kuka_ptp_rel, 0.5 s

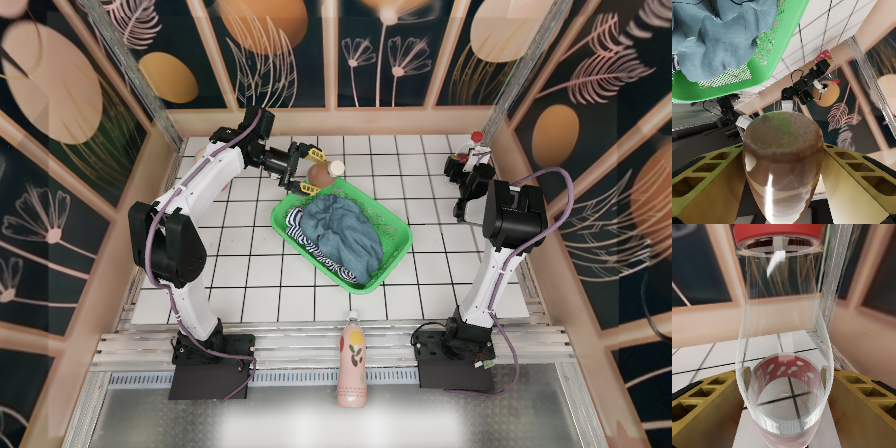R joints -11 124 58 56 -2 1, 544 -431 104, 97 -19 -18, -20 -98 -2, 67. L joints -18 109 99 -52 63 -94, 359 29 265, -8 -91 -41, 87 -26 43, 62. Camera -111 -2 849, 50 -1 -87, -2 -100 0

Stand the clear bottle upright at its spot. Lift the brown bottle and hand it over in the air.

R: PTP_REL {A1 -0.07, A2 0.16, A3 0.02, A4 0.14, A5 -0.21, A6 0.04}
R: GRIP(26.7)
L: PTP_REL {A1 -0.01, A2 0.06, A3 0.05, A4 -0.03, A5 -0.03, A6 -0.01}
L: GRIP(21.1)
